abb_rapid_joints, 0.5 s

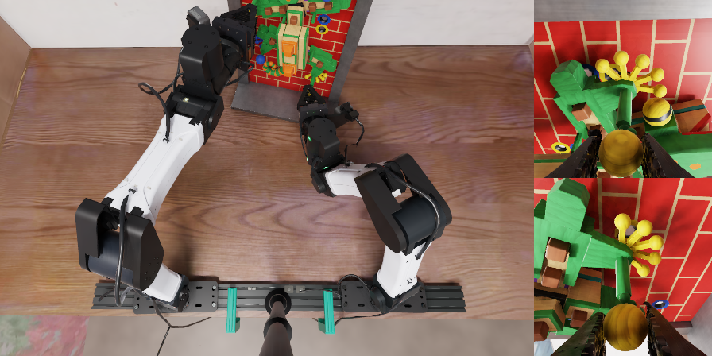R joints 28 112 47 60 21 88, 484 -79 158, 99 8 -9, -8 -10 -99, 23. L joints -20 97 81 13 6 -89, 517 56 372, 91 -41 -4, 2 -5 100, 23. Camera 0 21 873, 34 1 -94, 0 -100 -1
T_ROB_R: MoveAbsJ [27.7,112.1,47.0,60.5,21.3,87.5], vmax, fine, tool0;
T_ROB_R: g_MoveTo 23.3;
T_ROB_L: MoveAbsJ [-20.0,97.4,81.4,13.5,6.1,-89.2], vmax, fine, tool0;
T_ROB_L: g_MoveTo 23.0;

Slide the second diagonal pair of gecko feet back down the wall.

T_ROB_R: MoveAbsJ [27.7,113.9,47.5,61.3,21.0,87.8], vmax, fine, tool0;
T_ROB_R: g_MoveTo 12.0;
T_ROB_L: MoveAbsJ [-20.5,98.1,80.6,14.1,5.6,-89.2], vmax, fine, tool0;
T_ROB_L: g_MoveTo 12.3;
